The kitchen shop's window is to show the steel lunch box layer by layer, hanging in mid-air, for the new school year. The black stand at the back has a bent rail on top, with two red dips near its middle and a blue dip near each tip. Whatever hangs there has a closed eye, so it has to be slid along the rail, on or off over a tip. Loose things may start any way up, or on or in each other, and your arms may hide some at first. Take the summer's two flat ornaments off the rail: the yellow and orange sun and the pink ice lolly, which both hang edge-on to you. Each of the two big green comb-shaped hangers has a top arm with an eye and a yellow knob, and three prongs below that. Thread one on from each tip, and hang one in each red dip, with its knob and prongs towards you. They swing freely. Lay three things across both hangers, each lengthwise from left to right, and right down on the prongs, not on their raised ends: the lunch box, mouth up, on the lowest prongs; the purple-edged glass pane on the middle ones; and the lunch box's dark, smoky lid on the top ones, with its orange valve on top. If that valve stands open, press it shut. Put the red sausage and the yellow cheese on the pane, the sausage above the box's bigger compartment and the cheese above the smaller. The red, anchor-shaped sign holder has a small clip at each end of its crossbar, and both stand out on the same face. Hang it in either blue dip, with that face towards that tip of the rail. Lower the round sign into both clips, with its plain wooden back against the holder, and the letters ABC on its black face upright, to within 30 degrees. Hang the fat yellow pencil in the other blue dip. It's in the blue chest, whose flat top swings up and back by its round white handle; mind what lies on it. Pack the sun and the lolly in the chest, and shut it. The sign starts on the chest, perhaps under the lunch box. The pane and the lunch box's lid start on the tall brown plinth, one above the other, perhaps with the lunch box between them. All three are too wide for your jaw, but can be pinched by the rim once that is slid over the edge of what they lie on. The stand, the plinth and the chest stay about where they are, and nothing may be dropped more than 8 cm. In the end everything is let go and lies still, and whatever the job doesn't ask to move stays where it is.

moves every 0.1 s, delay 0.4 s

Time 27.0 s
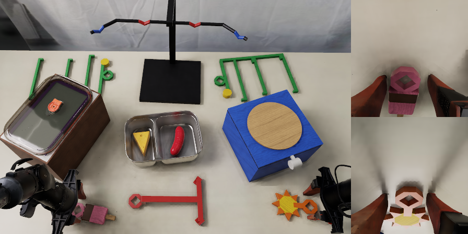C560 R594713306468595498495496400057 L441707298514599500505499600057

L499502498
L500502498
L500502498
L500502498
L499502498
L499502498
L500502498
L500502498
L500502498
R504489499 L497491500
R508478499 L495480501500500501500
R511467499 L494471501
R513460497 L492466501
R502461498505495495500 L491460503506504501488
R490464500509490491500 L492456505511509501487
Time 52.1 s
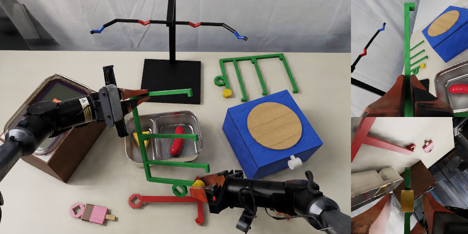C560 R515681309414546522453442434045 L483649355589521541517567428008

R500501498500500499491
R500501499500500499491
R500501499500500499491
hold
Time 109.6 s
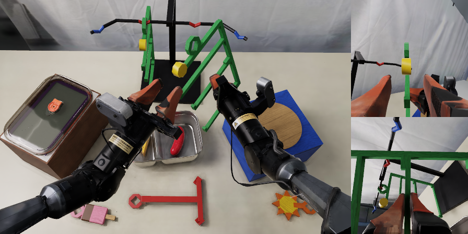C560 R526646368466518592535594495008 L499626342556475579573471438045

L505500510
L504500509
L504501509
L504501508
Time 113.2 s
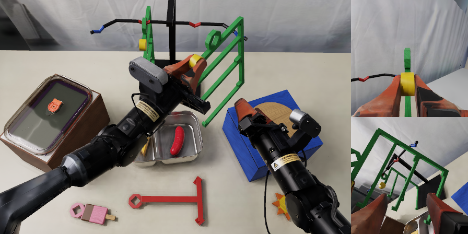C560 R540635340471518594567574507059 L514618351566481573572487432016

R514504481500500483500 L532530523502502511490
R513504482500500483500 L527534524498501506490
R513504482501500483500 L522536526495499503490
R512504482501500484500 L518536526493499500490
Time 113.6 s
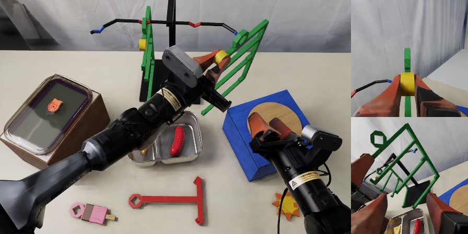C560 R547633330474518595583555512059 L527620357573489567568509427016

R512504481502500483500 L515538527491498497490
R512504481501500483500 L511537525490497495490
R511505483501500484500 L508533524491497494490
R508507490499501489500 L504520517494497495490
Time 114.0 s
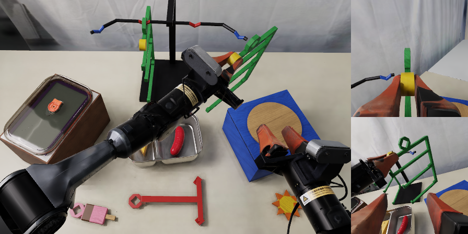C560 R550631324476518596590542514059 L534629363574494566567512426016

R509505489500501488500 L502508512497498496490
R509504487500501487500 L502500508500499496490
R509503485501501486500 L502498507501499497490
R507504490500500489500 L502500506
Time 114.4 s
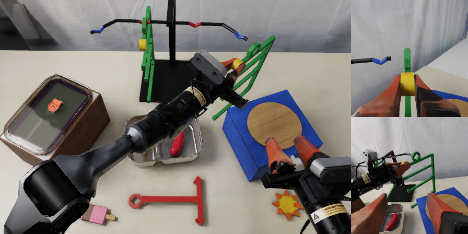C560 R553630317478516596595525517059 L538643370573499569569502427016

R506503492500501491500 L501502506
R505502493500500492500 L502502505501499499490
R505501492500500492500 L502502505
R504501492500500491500 L502502505
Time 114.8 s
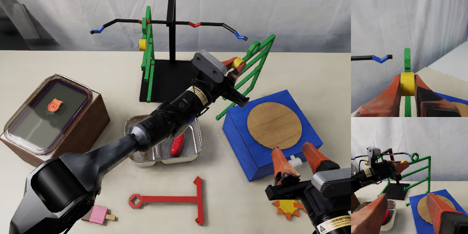C560 R555630313480516597597514517059 L539642371572496569569500428016

R505501492500500491500 L502502505501499499490
R505500492501501492500 L502502504
R504501495500501494500 L502502504
R502501498499501497500 L502502503
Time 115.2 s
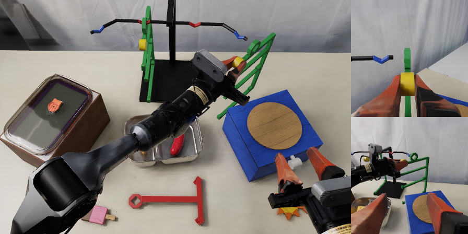C560 R556630310481516597598506518059 L539642371572495570570500428016

R501502500 L502501503
R501502500 L502501502
R501502500 L502502502
R501502500 L501502502
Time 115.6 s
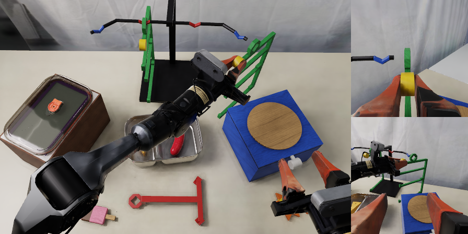C560 R557630308482515597598497519059 L539642372571495570570499429016

L501502501
hold
hold
hold
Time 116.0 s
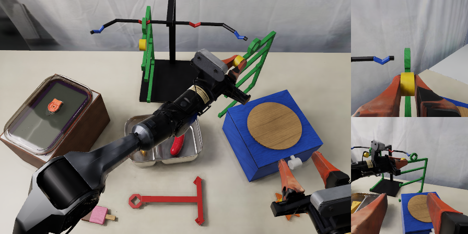C560 R557630308482515597598498519059 L539642372571494570570500429016

hold
hold
hold
hold
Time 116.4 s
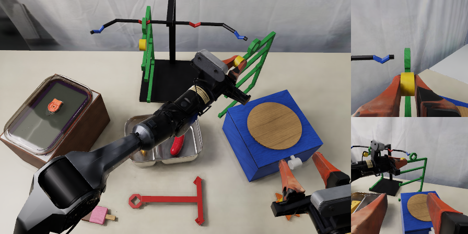C560 R557630308482516597598498518059 L539643373571494570570500429016

hold
hold
L498500503500498499490
L496500505500496499490
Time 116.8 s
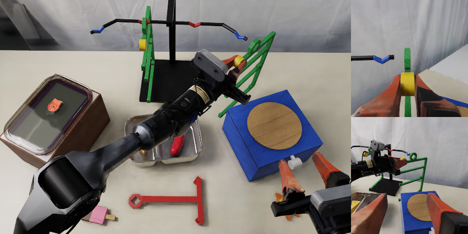C560 R557630308482516597598498518059 L539643373571494570570500429016

L496500505500496499490
L495501506500496499490
L495501506499495500490
L495501506499495500490
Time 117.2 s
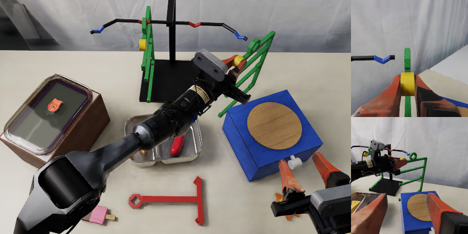C560 R557630308483516597598498518059 L539643373570494571571499430016

L495501506499495500490
L496502505499495500490
L497502504500495500490
L496502504500495500490
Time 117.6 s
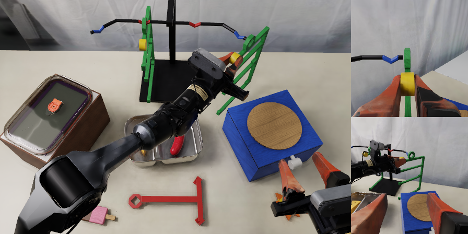C560 R557630308483516597598498518059 L537643375566493575575499434016

L496502504499495500490
L496502504499496500490
L496501504500497500490
L496501504500497500490
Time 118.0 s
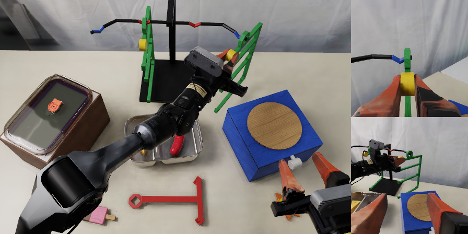C560 R557630308483516597598498518059 L535643378561494579579498439016

L495501505500497501490
L494501506500497500490
L495501505500497500490
L495501505500497500490
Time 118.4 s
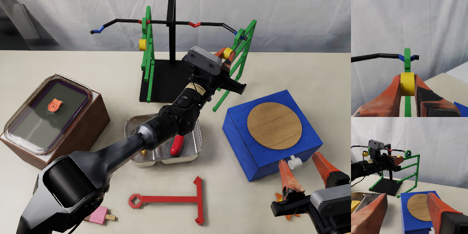C560 R557630308483516597598498518059 L533643379557494582582497443016

L495501505500497501490
L495500505500497500490
L495500506500497500490
L494500507500497500490
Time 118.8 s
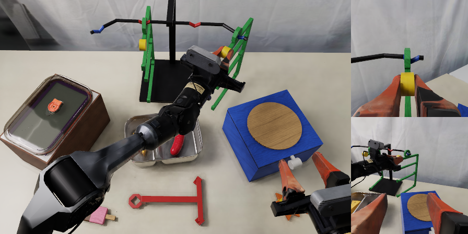C560 R557630308483516597598498518059 L532643380554493584584497445016

L494501506500497501490
L492501507500497501490
L492500508500497501490
L492500508501497501490
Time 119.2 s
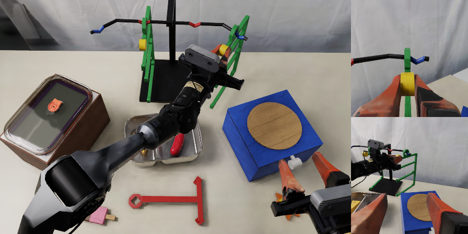C560 R557630308483516597598498518059 L531643382551493585585497448016

L492500508501497501490
L492500508501497502490
L492500507501497502490
L492500507501496502490
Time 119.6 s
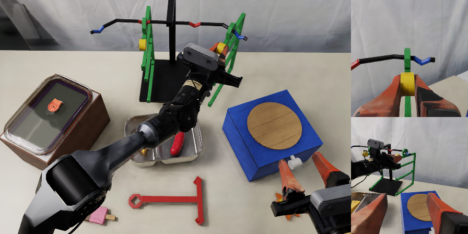C560 R557630308483516597598498518059 L529643383549493587587497451016

L491500507501496501490
L492501507501496501490
L493501505500494500490
L494501503499493500490
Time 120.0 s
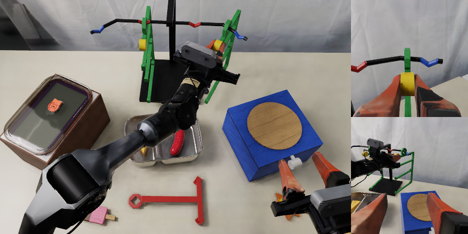C560 R557630308483516597598498518059 L527642385546492588589499454016

L493502501499492499490
L493502499498492498490
L495502496499492499490
L495502496499492499490
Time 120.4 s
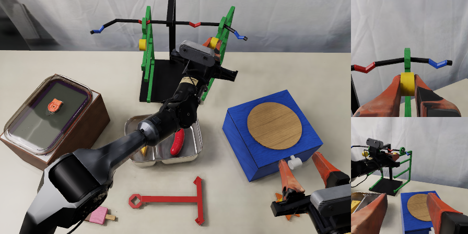C560 R557630308483516597598498518059 L524642387539491592592499461016

L497502497499494500490
L496503498499494500490
L496503498499494501490
L496502497499495501490
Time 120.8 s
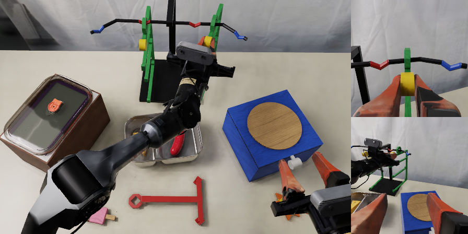C560 R557630308483516597598498518059 L521642387530491595595497470016

L496502497499495502490
L496502498499495502490
L497501498500496502490
L497502498500496501490
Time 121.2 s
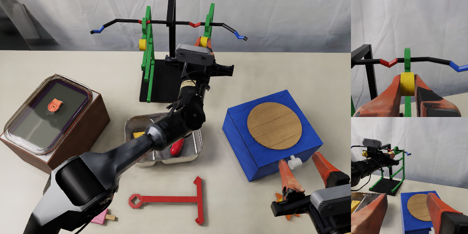C560 R557630308483516597598498518059 L518642387521492597598496479016

L497503498499496501490
L498503498499497501490
L497503498499497502490
L497503498500496502490
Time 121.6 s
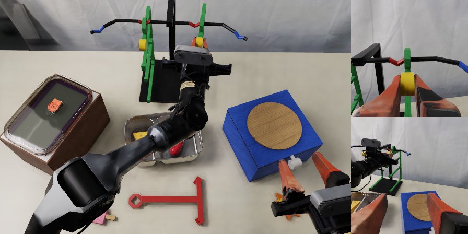C560 R557630308483516597598498518059 L515642386513492599599497487016

L497502499500496501490
L499505499
L502507498499500501490
L504510498
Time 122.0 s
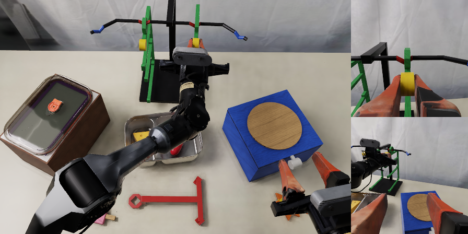C560 R557630308483516597598498518059 L513643386508493599600498492016

L504512498
L505508499
L507503499500503502490
L507501500500503502490
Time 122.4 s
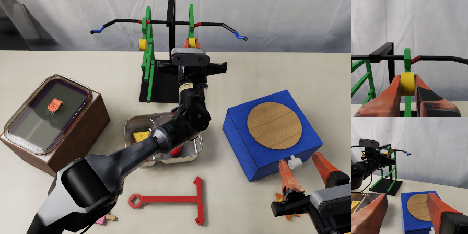C560 R557630308483516597598498518059 L511643386503493600600498497016

L507501500500503502490
L507501500500503501490
L507501499500503501490
L506502499500503501490
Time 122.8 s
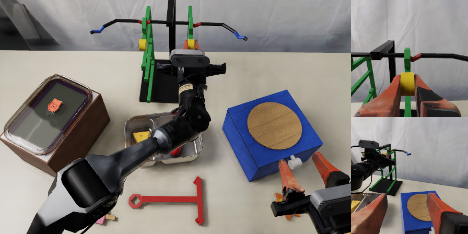C560 R557630308483516597598498518059 L511644386502493600600498498016

L506502499500503501529
L506502499500503501529
L506502499500503502521
L506503499
L504503500
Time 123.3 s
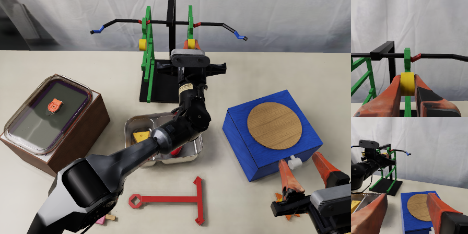C560 R557630308483516597598498518059 L511644386502493600600498497020

L502503500
L501503500
hold
hold
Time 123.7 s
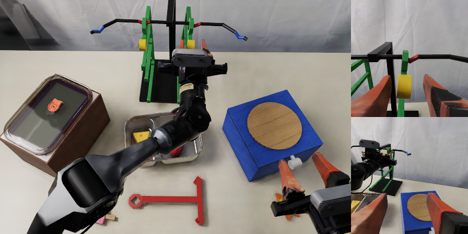C560 R557630308483516597598498518059 L512644386505492600600499495044

hold
hold
hold
hold
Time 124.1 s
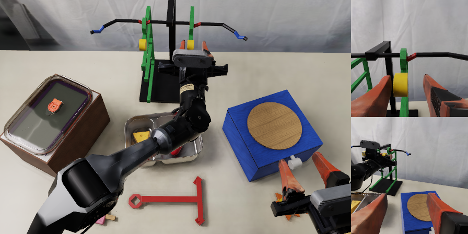C560 R557630308483516597598498518059 L512644386505493600600499495044

hold
hold
hold
hold
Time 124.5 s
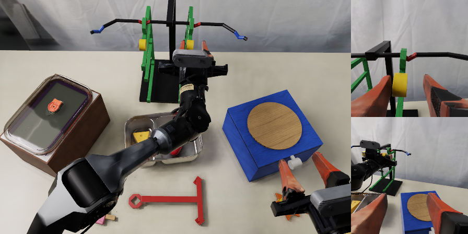C560 R557630308483516597598498518059 L512644386505493600600499495044

hold
hold
hold
hold
